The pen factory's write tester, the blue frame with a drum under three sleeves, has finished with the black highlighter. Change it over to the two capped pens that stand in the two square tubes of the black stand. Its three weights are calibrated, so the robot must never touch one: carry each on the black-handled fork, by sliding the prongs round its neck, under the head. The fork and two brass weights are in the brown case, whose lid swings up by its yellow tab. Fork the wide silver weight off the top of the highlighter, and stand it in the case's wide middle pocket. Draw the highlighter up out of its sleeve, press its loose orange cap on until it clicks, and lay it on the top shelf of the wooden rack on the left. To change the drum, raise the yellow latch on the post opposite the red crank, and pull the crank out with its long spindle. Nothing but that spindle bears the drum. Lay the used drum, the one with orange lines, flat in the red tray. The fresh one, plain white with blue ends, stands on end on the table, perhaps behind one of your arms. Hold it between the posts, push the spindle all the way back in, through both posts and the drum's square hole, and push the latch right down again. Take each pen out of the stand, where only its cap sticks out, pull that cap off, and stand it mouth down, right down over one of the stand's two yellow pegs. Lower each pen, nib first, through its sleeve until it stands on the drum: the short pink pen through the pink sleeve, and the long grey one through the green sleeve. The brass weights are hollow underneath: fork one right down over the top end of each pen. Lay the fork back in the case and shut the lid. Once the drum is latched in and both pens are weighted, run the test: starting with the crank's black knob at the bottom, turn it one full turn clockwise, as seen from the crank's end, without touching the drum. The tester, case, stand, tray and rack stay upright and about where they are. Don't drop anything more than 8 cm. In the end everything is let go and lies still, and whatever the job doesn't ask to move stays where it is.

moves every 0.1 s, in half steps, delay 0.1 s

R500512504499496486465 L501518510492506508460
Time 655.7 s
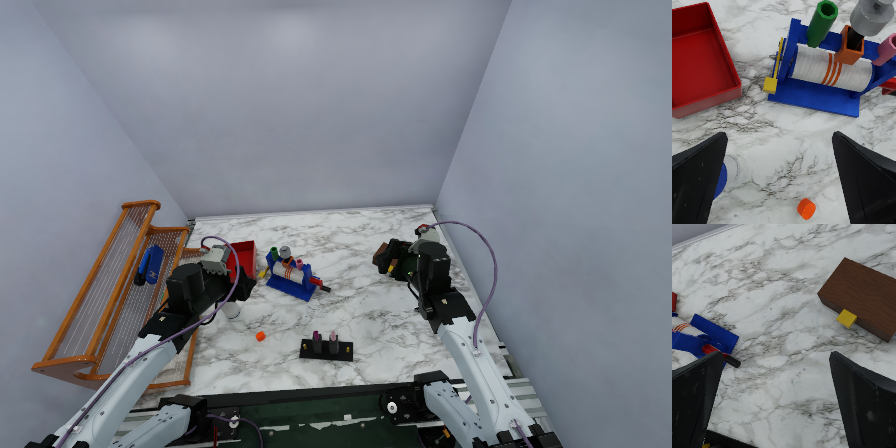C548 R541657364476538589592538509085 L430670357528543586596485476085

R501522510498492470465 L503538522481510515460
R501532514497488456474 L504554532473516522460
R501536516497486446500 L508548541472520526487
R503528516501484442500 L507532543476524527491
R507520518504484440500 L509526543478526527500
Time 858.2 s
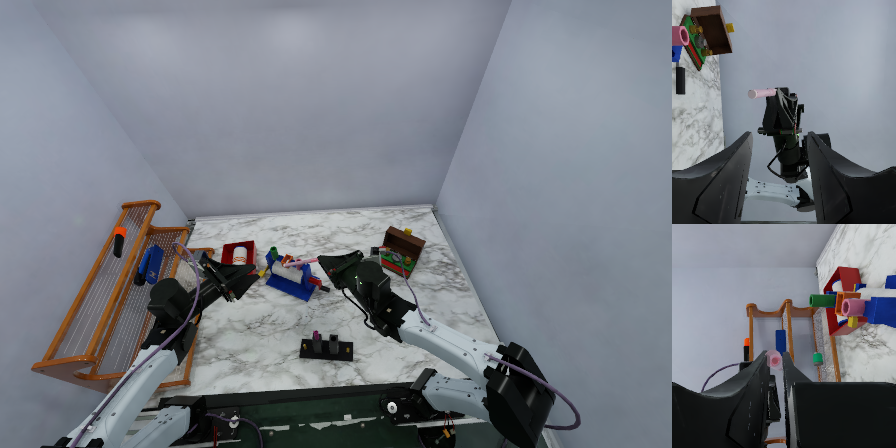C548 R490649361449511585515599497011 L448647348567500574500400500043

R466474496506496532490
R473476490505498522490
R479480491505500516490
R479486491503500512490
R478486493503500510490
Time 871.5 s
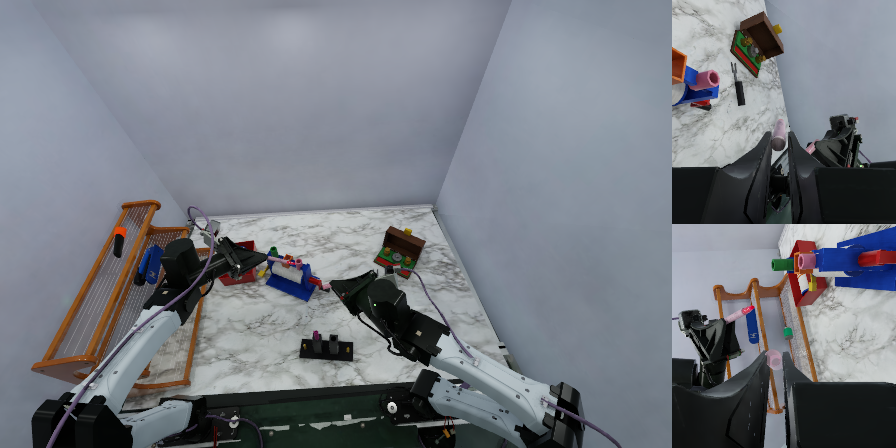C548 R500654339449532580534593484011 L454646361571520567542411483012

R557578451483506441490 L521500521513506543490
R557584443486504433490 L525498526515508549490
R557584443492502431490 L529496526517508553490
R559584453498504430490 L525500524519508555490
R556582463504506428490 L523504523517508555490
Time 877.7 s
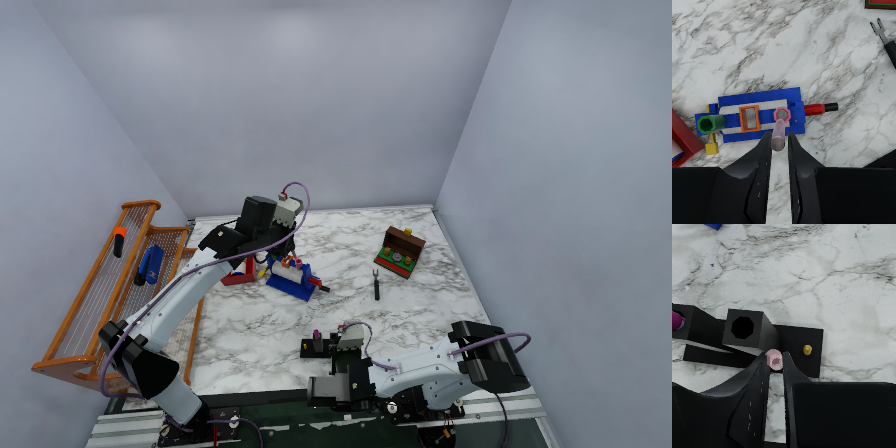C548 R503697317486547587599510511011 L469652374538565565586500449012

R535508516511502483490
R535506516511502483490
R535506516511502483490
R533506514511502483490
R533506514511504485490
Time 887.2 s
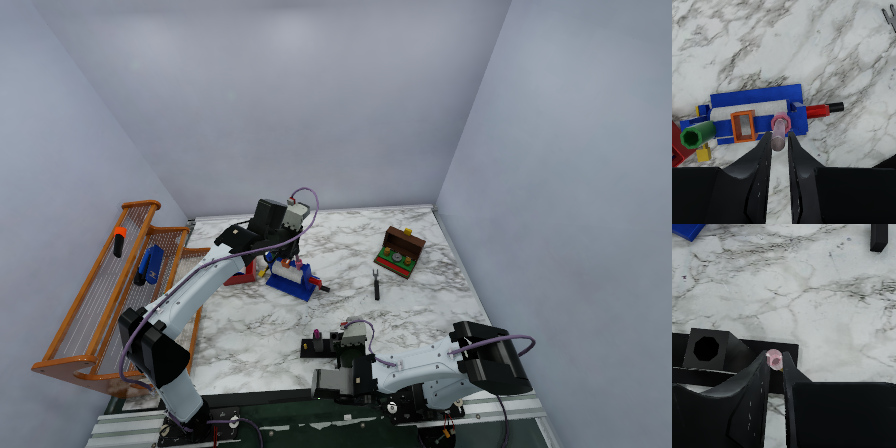C548 R508698322491543590600501509011 L471661376536571561586500449012

L498504498
L496504498
L498504498
L498504498
L496504498
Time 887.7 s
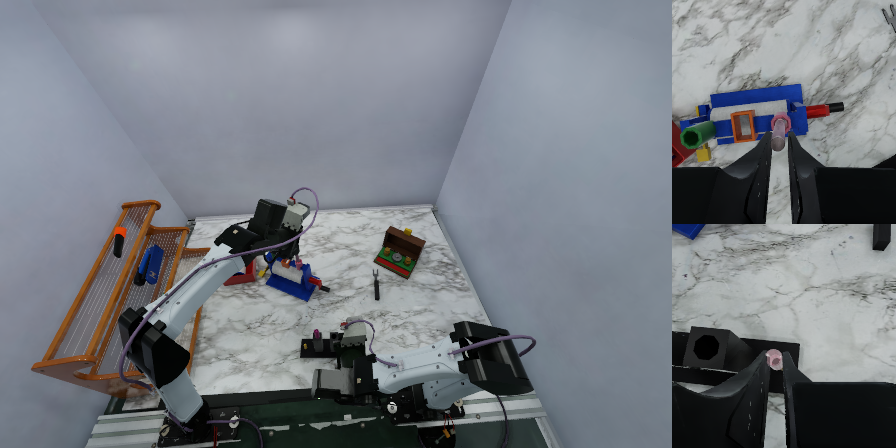C548 R508699322491544589600501510011 L471661376536571561586500449012

L498504498
L498504498
L498504498
L496504498
L496504498
L498504498
R500504498500500496509 L498504498498500500509
R502510498500500494500 L498504498
R502516498501500490500 L498514498496500502500
R504520500501500488500 L498522498494500504500
R504520500501500486500 L500532496494500504500
R502518500501500488500 L500542496492500504500
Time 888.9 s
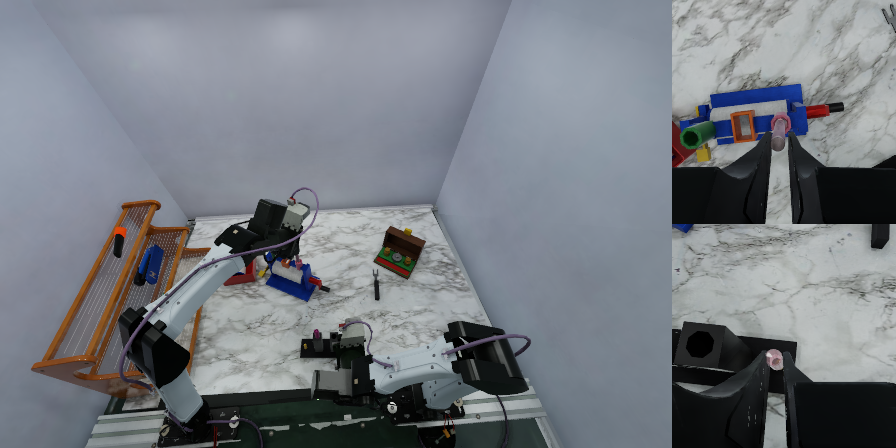C548 R509701321493544589599497510012 L471661376536571561586500449012

R502522500498500494500 L498554496492500504500
R500524500498502500500 L498564496492500504500
R500518500 L496562494492500506500
R498518500498500504500 L496548494494500504500
R500518500498500506500 L496538496
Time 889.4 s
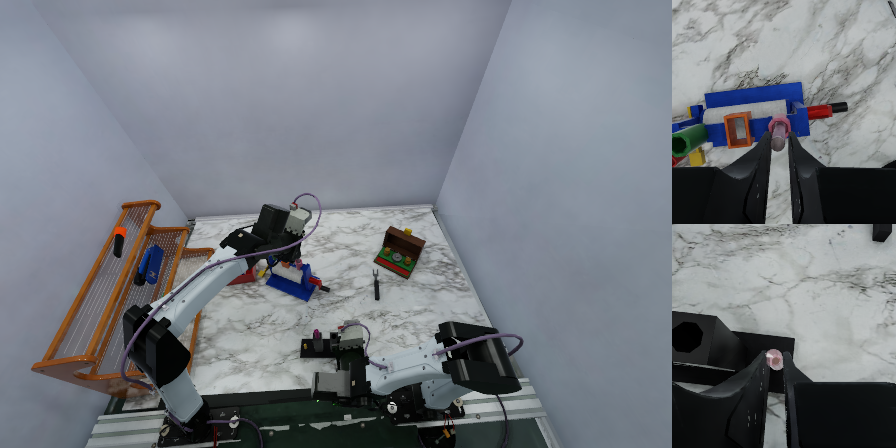C548 R509704321493545589599495510012 L471667376536572560586500449012

R500520500498500506500 L496536496
R498516500 L496532496
R498514500496500504500 L496522494
R498516500496500506500 L496518494
R498518500496500506500 L496512494
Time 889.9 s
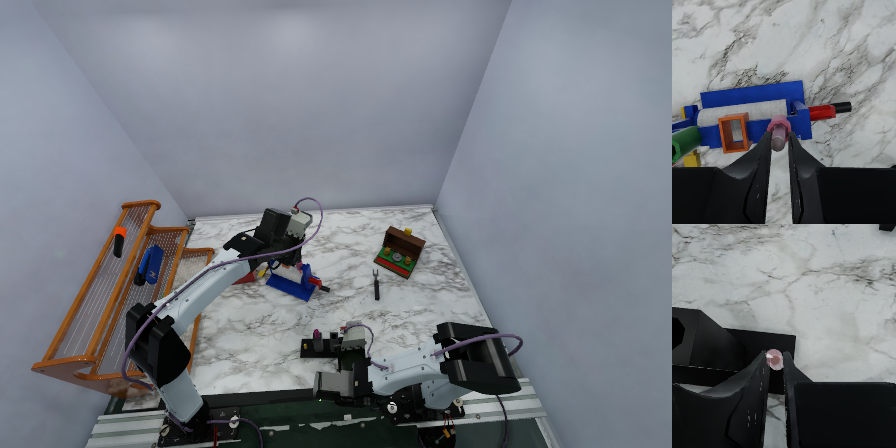C548 R509707321492546589600499510012 L471671377535573559586500449012

R498514500 L496512494
R498508498 L496512494
R498508498 L496512494
R500508496 L496512494
R500508496 L496512494
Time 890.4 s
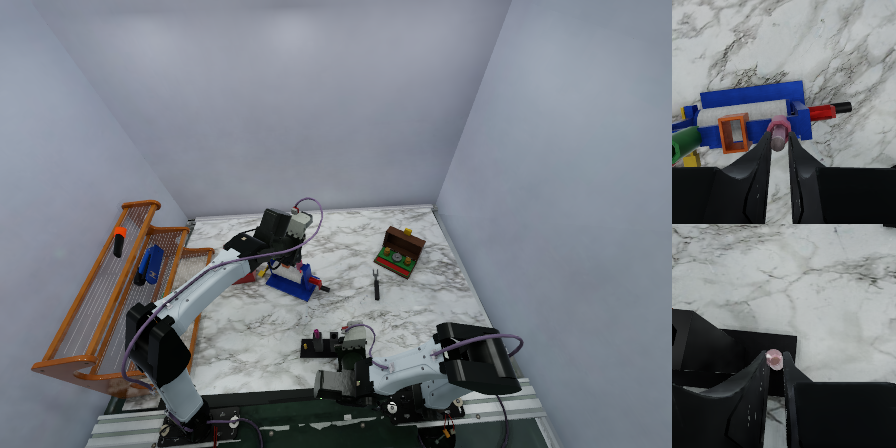C548 R509708322491545589600500510012 L471671377535573559586500449012

R500508496 L496510496
R500508496 L496508494
R500508496 L496508494
R500508496 L496508494
R500508496 L496508494
R500508496 L496508494
R500508496 L496508494
R500508496 L496508494
R500508496 L496508494
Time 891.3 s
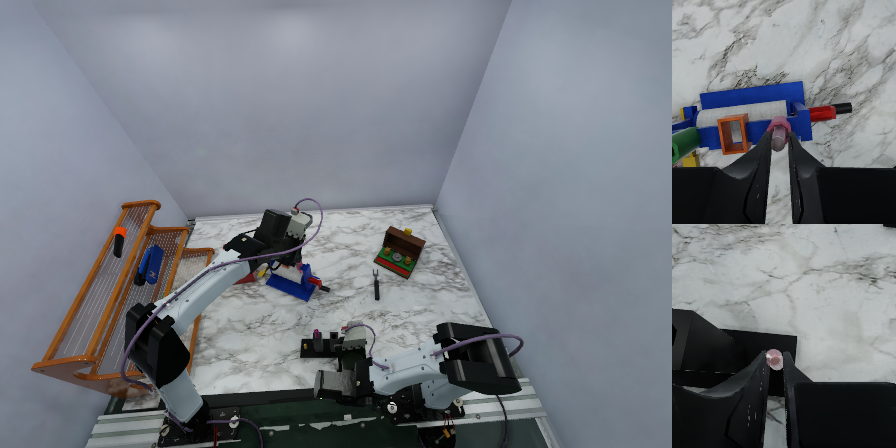C548 R509708322491545589600500510012 L471671377535572560586500449012

R500508496 L496508494
R500508496 L496508494
R500508496 L496508494
R500508496 L496508494
R500508496 L496508494
R500508498 L496508494
R500508496 L496508494
R500508496 L496508494
R500508496 L496508494
R500506498498500500515 L498504498498500500522
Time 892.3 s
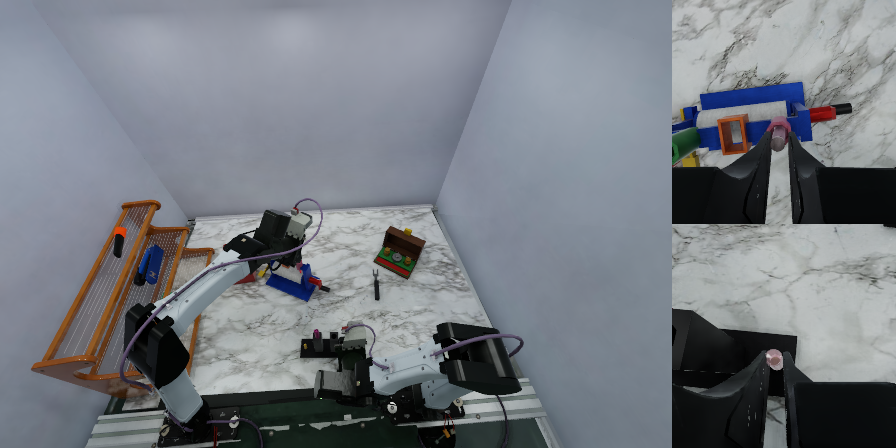C548 R509708322491545589600501510012 L471671377536572560586500449012

R502502500500500498515 L500500502500500500522
R512502501500504498512 L498500498498500500517
R520500501502506496500 L502488502502500498500
R531484486502508494500 L499466486500500496500
R542468472505508490500 L494448470500500492500
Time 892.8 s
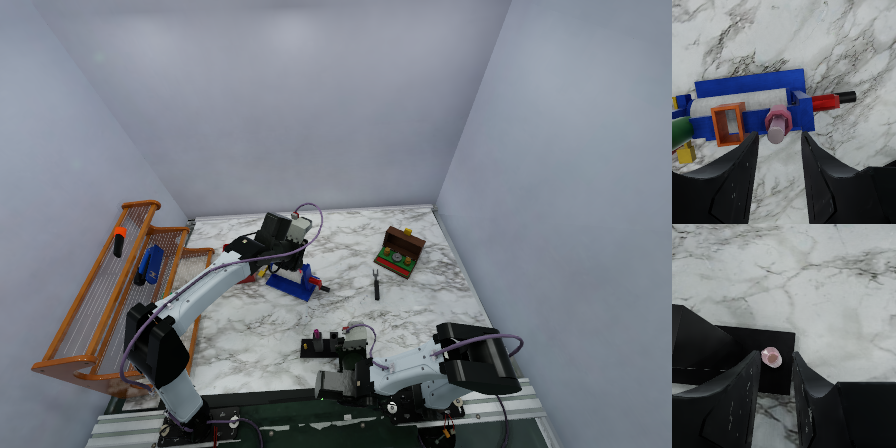C548 R510709321492547588600501509026 L470675374533576556586500449033

R532438462505504490500 L494418464503498478500
R518410461507500490500 L496388464508496462500
R496396472510494495500 L494384474511494453500
R477394481512488497500 L493400484511492451500
R467400486512482497500 L488426493507490452500
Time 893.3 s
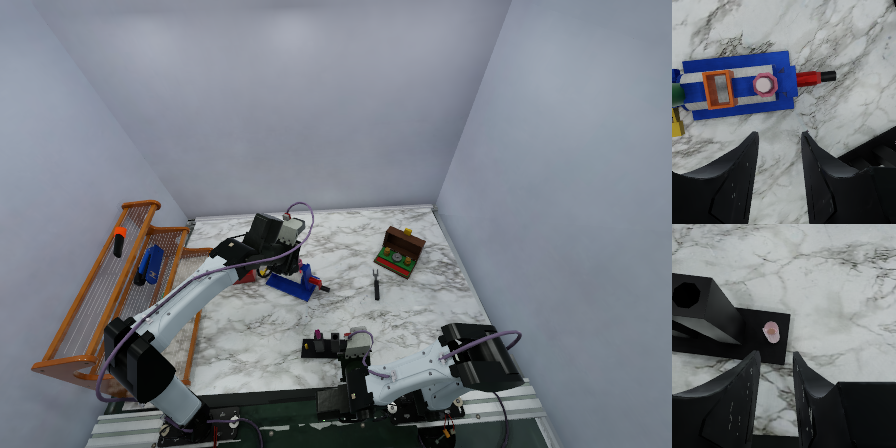C548 R511700314492548587599498511027 L468668365539575554587490451033

R449406489514478499500 L488444503505490456500
R434410490516472503500 L492444506507492456500
R422412489516468505500 L492438506509492456500
R436426494516472505500 L497432510512494463500
R428418496515472511500 L494428506512492459500
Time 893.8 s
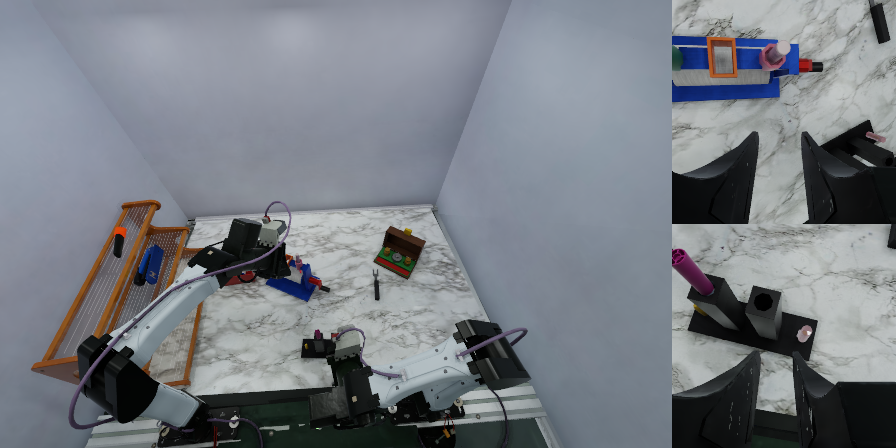C548 R503689310480548586597498524027 L462667361547571552587472460033

R424412495515472513500 L488430503513490455500
R427426514515478513500 L480434495509486446500
R432442532513484513500 L480426495508484440500
R450460531511492511500 L488416497510486436500
R469474522508496506500 L494414496510488434500
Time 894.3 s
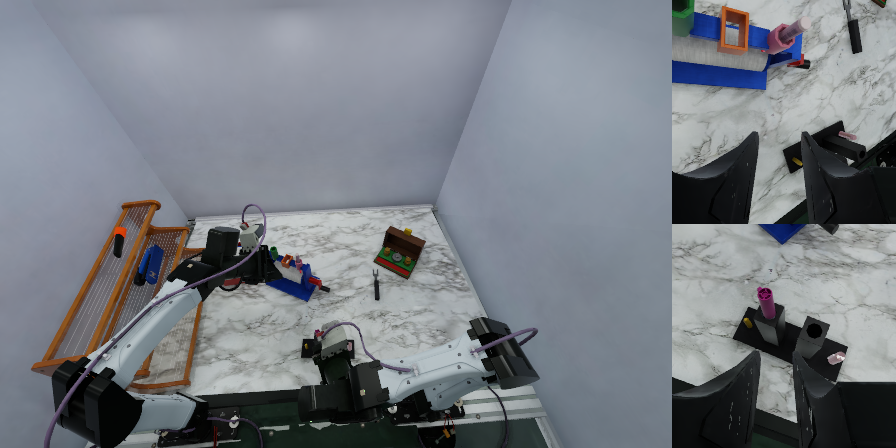C548 R493681312467543584593500536027 L457666357555563555583452472033

R480482505506494504500 L492416494510488434500
R486486497504496504500 L490416491508488434500
R490488497 L488412491510488434500
R494490498 L488410493510490434500
R494490498 L487412491512490437500
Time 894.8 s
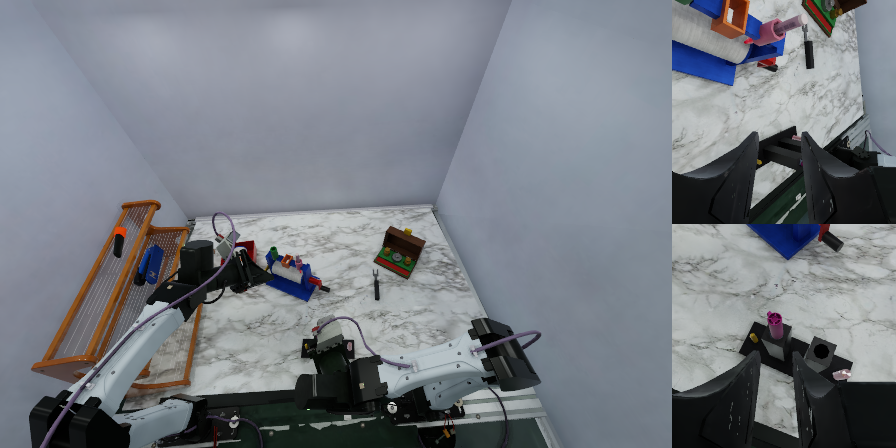C548 R491680314465540585593501538027 L452663352565548559566426488033

R494490500 L487412489512490437500
R494490498 L485412485512490439500
R494490498 L483410483512490439500
R496490500 L479410483512490439500
R496490500 L477412483512490441500
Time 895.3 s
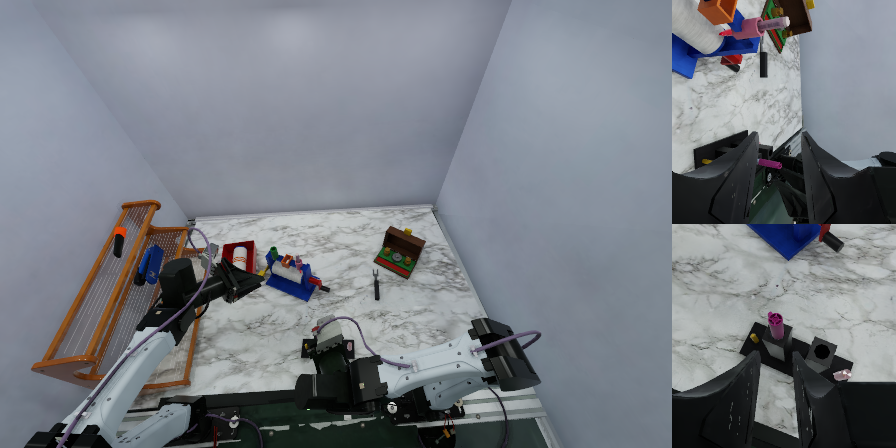C548 R490680314465540585593501538027 L448659348570529566538408500033

R496490498 L477412483511490443500
R496490498 L479414483513490447500
R496490498 L485418487514494459500
R496490498 L494424498518498471500
R496490498 L502430508519500481500
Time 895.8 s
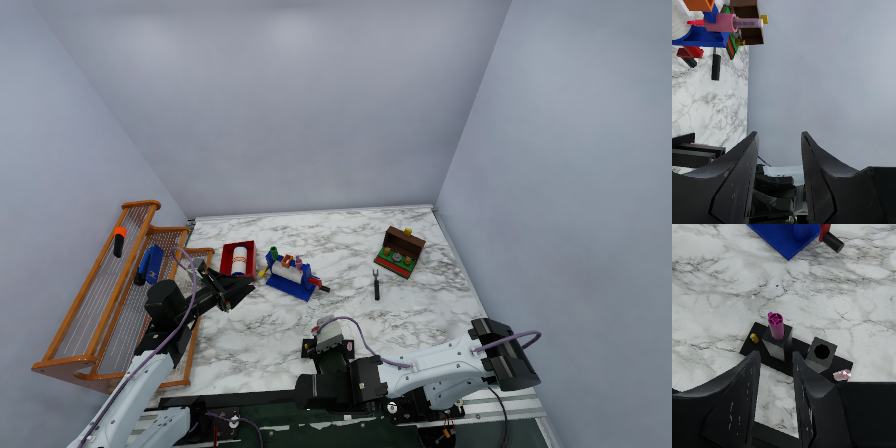C548 R490680314465540585593501538027 L445655345568512572508401509033

R496490500 L507442512521500489500
R496490500 L509454517517500491500
R496490500 L511458519516498493500
R498492500 L509460517516498495500
R498492500 L505460514518498497500
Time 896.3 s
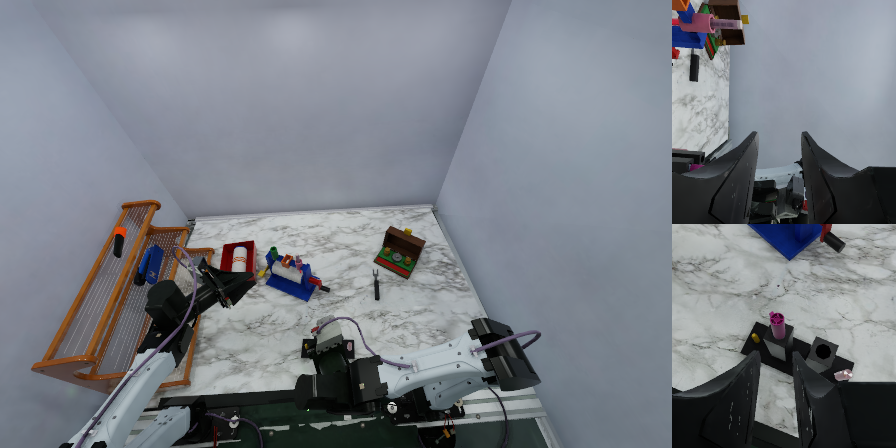C548 R490680314465540584592501538027 L446652347569506572501400508033

R498492502 L499460510518498499500
R498492502 L498460508518498499500
R498492502 L500462506518498499500
R498492502 L500462506518500499500
R498492502 L500462506518500501500
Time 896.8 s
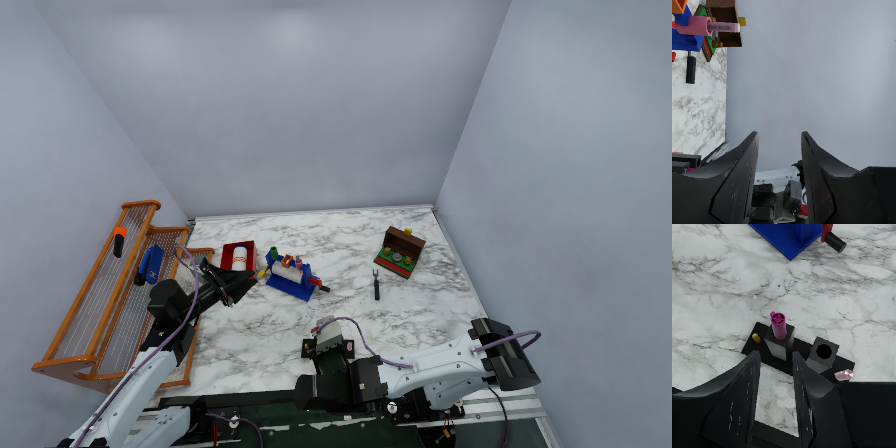C548 R490680314464540584592501538027 L447652347568506573499400508033

R498492502 L500462504518500501500
R498492502 L500462504518500501500
R498492502 L500462504518500501500
R498492502 L500462504518500501500
R500492502 L500462504518500501500
R500494502 L500462504518500501500
R500494502 L500464504518500501500
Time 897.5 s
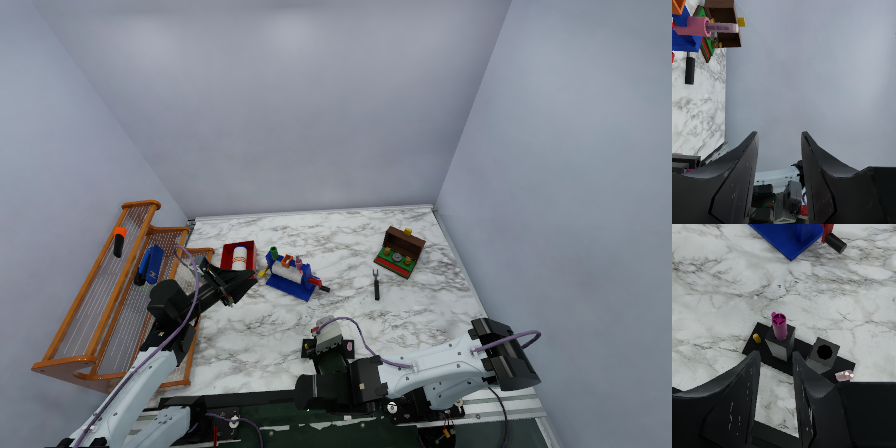C548 R490680314464540584592501539027 L447651347568505573499400507033

R500494500 L500468504514500501500
R500496500 L500474504512500501500
R500496502 L500478504508500500500
R500496502 L500480504508500500500
R500496502 L500482504506500500500
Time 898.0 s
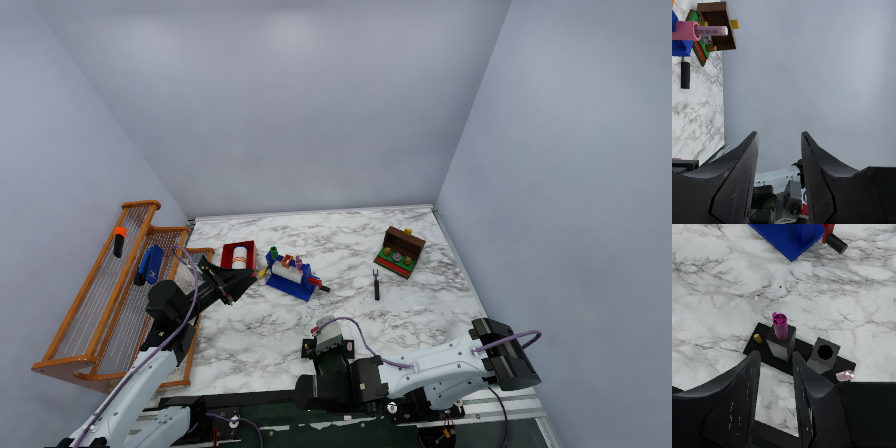C548 R490679313464540584592502539027 L447649348568502573499400503033

R500496502 L500482504
R500496502 L500482502
R500496502 L500482502
R500496502 L500482502
R500496502 L500482502
R500496502 L500482502
R500496502 L500482502
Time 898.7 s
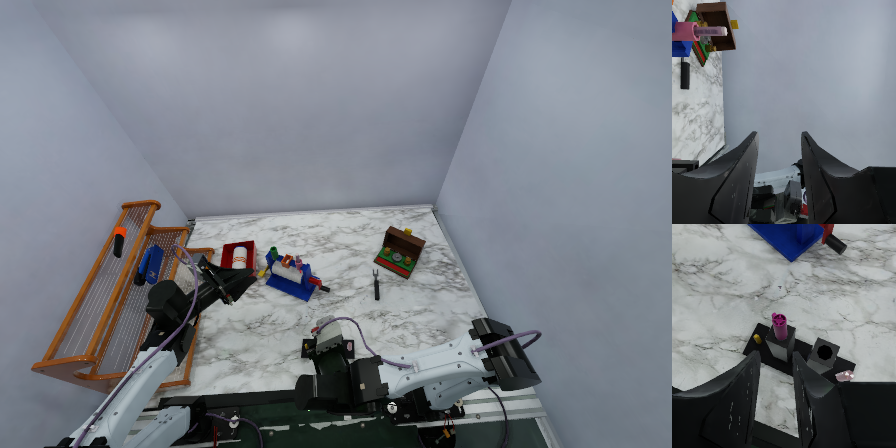C548 R490679314464540585592502539027 L447649348568502573499400503033

L500484502
L500488502
L500494502
L500498500
hold
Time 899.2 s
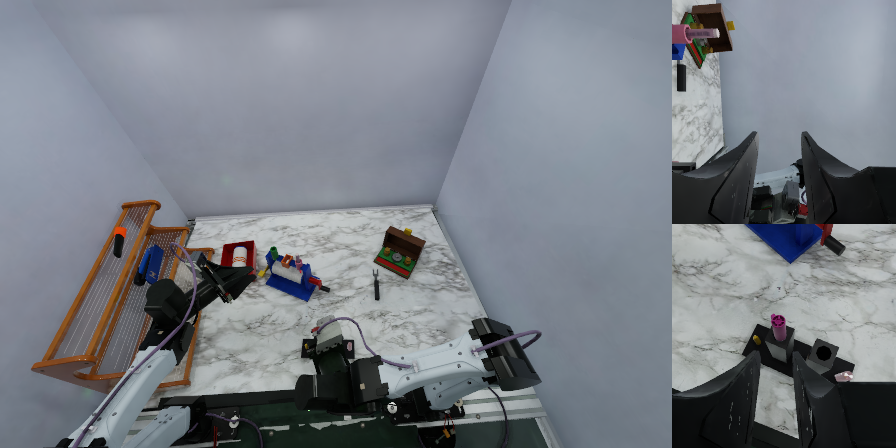C548 R490679314464539585592501538027 L447647348568500573499400501033

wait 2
R497504510500500500509
R495510520500500500509
R495510520500500500507
R497518522
R497526518498496496500
R497532516496494494500
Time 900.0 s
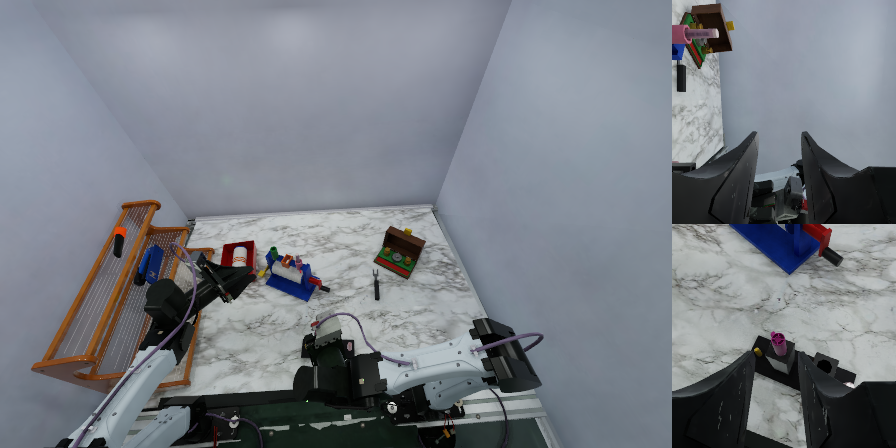C548 R489678317465537586593503536035 L447647348568500573499400501033

R496530508494494496500
R494530508494494496500
R494532506494492496500
R494536508494492494500
R493538510494492494500
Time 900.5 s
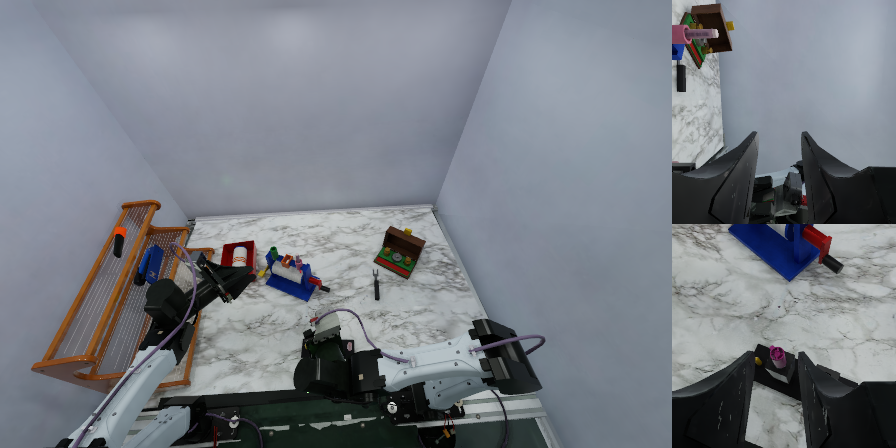C548 R488678320465536587593504536035 L447647348568500573499400501033

R496536506494492494500
R496534500494492494500
R496534494494492492500
R498534494494494492500
R498534494494494492500
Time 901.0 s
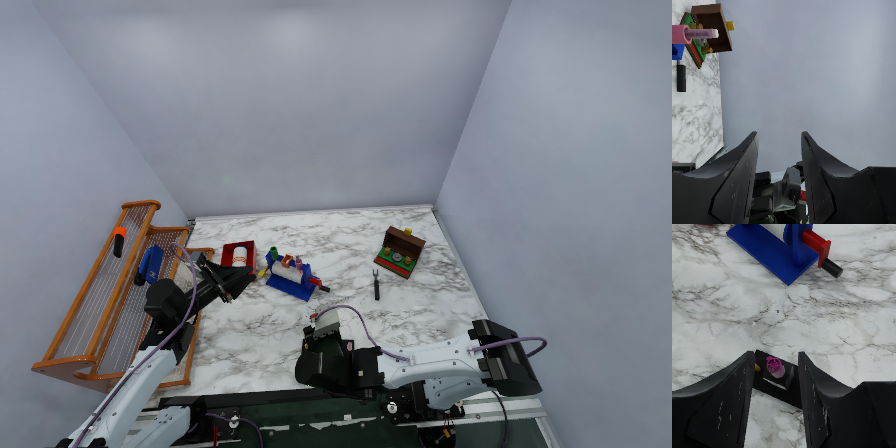C548 R487679322465536587593504536035 L447647348568500573499400501033

R498532494494494492500
R500530494494494494500
R500530494494494494500
R500530494494494494500
R500530494494494494500
R500530494494494494500
R500530494494494494500
R500528494494494494500
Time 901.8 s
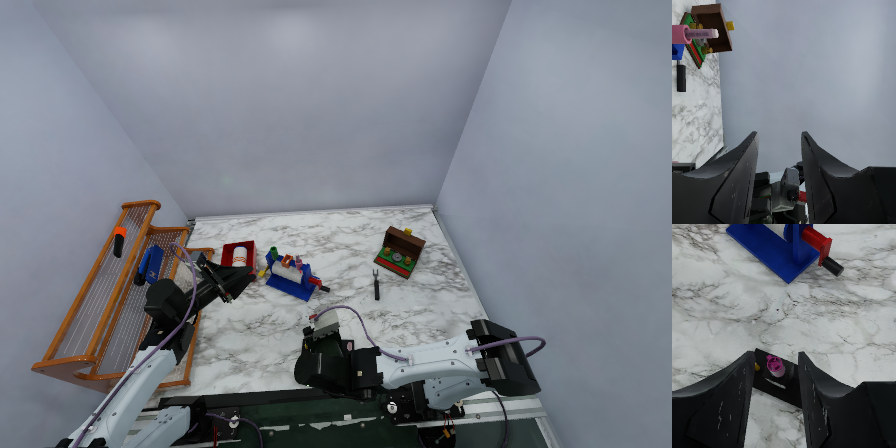C548 R487679322465536586593503536035 L447647348568500573499400501033

R500522496496496496500
R498510498
hold
hold
hold
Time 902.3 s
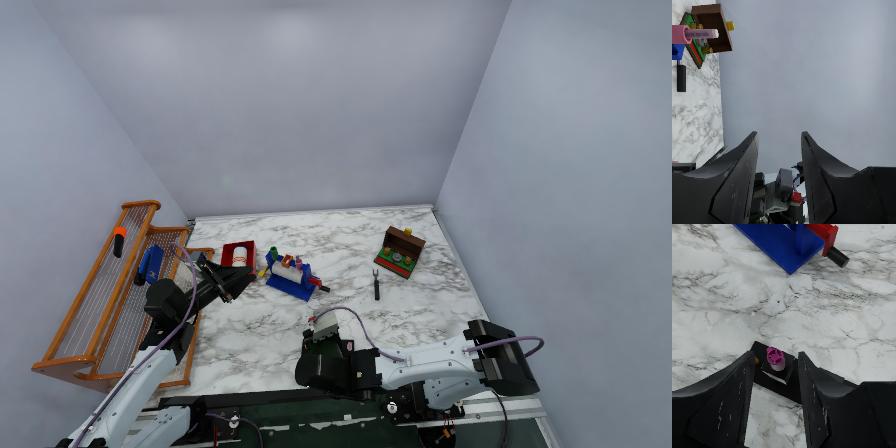C548 R487682321464539585592502538035 L447647348568500573499400501033

hold
R502502500498500498464
R502502500498498498464
R502502500500498498476
R502502500500500498490
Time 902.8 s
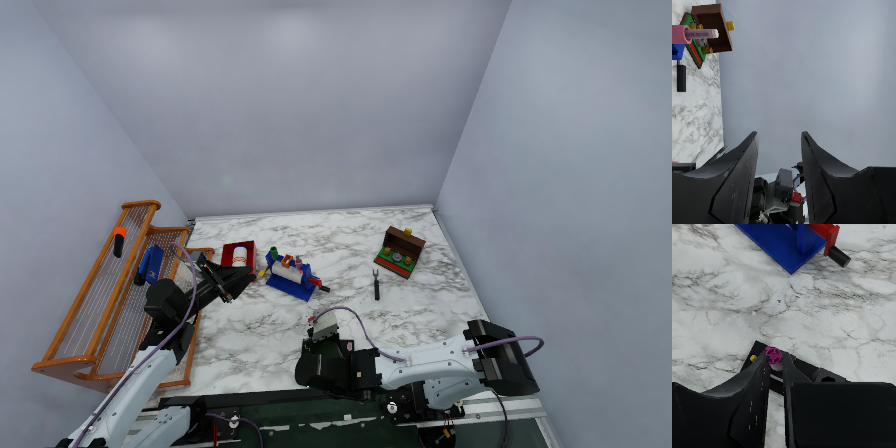C548 R487682321464539585592502539011 L447647348568500573499400501033

R502502500500500500490
R502502500498500500490
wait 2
R506506498498500496490
R512510499498500492490
R514490499499500490490
R518472499499500488490
R518450499499500488490
R516430499498500492490
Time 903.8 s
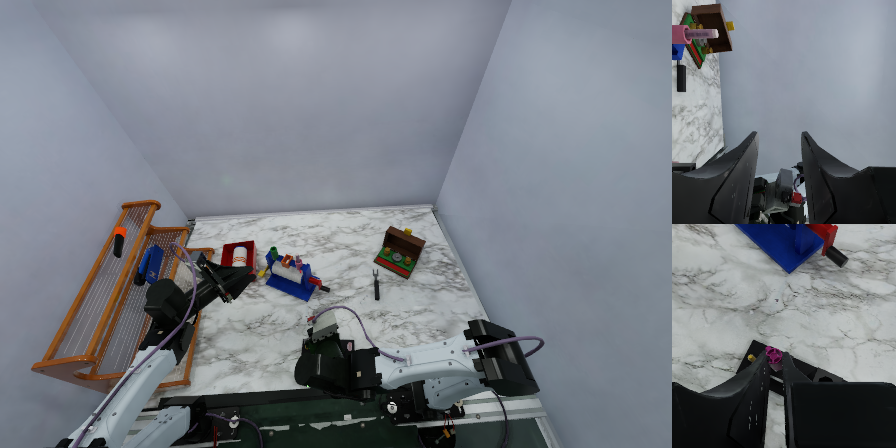C548 R488682321464540584592500539011 L447647348568500573499400501033

R514414501
R516410501
R516410501
R516412501
R516412501
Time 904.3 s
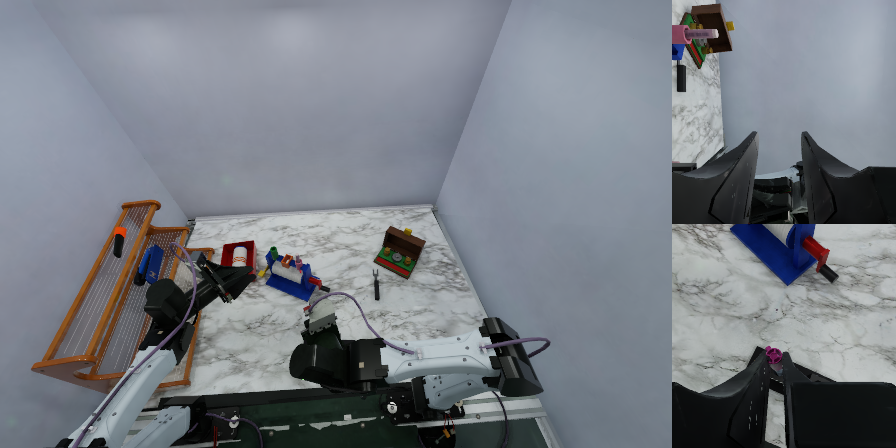C548 R488669321465541584592498539011 L447647348568500573499400501033

R514412499500502500490
R512402499495504512490
R508394498491506521490
R516410507490510535490
R523430513487512545490
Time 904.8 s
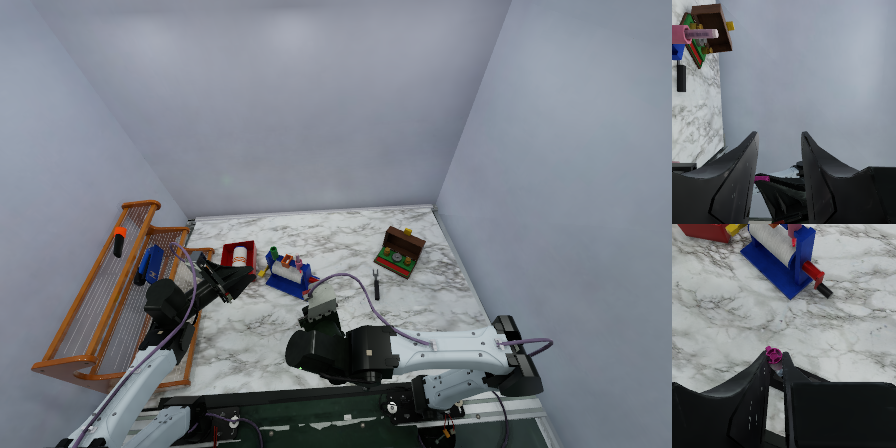C548 R487652321462541583592506538011 L447647348568500573499400501033

R535460518485514549490
R535472518483516555490
R533486516483516553490
R527490514483516553490
R523490515481514555490
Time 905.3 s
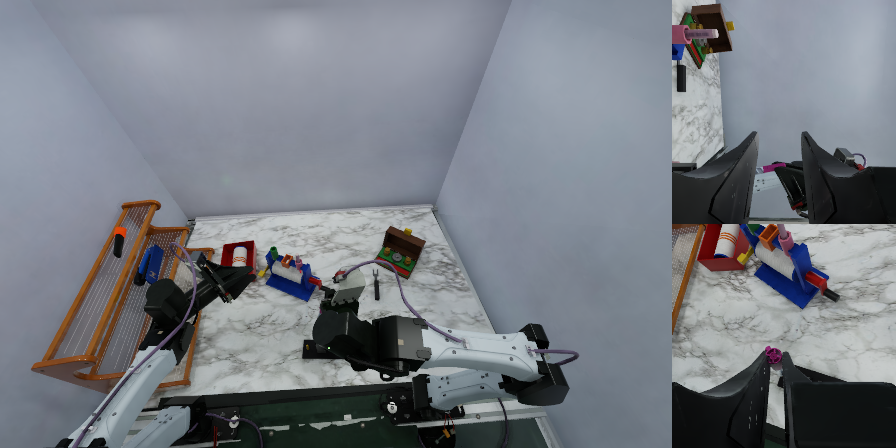C548 R494648325461538584591530529011 L447647348568500573499400501033

R519486517481514557490
R515484521482512561490
R509482521482512563490
R501482524484510563490
R494478526484508565490
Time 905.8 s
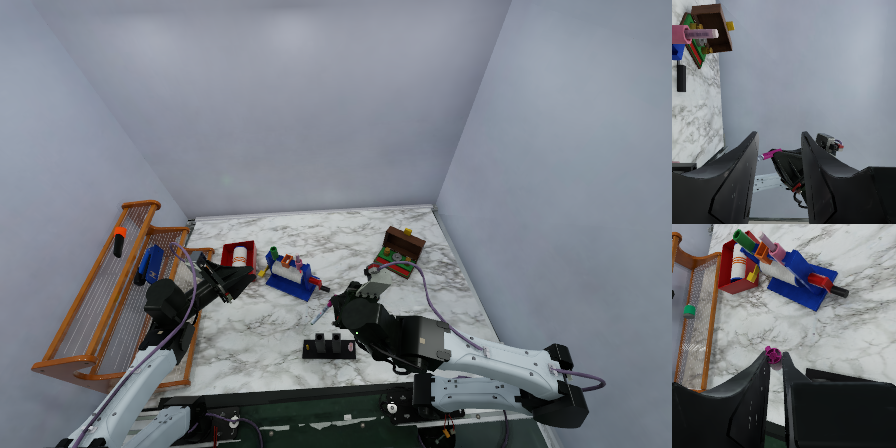C548 R501649330460535585581556515011 L447647348568500573499400501033

R486474533488506565490
R482474537490504568490
R473468544492504570490
R465464548496502572490
R457458554498500572490
